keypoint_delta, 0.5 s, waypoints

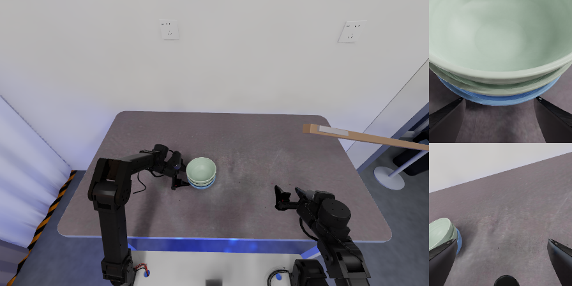R 265 585 307, -26 34 90, 92 36 13, 89. L -108 787 466, 74 67 4, 6 -1 -100, 67. Camera 822, 2 75 66, 100 -2 0

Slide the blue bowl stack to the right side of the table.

R500500500 L551500504500501497498502506
